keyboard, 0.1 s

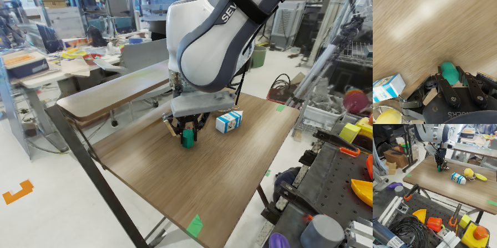R 7 373 450, 0 100 1, -95 0 -30, 37. Camera 401, 0 58 81, 100 -1 0

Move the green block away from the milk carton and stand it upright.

> x37
